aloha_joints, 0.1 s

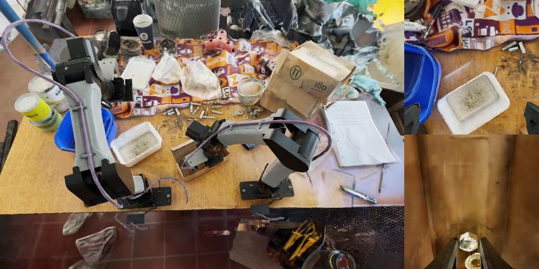R joints 55 89 43 -37 -5 -59, 133 -12 24, -1 14 -99, 91 42 5, 18. L joints 12 75 89 -78 6 10, 279 274 293, 45 -1 -89, 1 -100 2, 90. Camera -179 25 874, 45 -3 -89, -7 -100 0
[0.216, 1.317, 1.562, -1.365, 0.109, 0.182, 1.00, 0.962, 1.558, 0.746, -0.648, -0.083, -1.037, 0.20]

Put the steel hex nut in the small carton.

[0.216, 1.317, 1.562, -1.365, 0.109, 0.182, 1.00, 0.971, 1.538, 0.763, -0.636, -0.097, -1.028, 0.33]
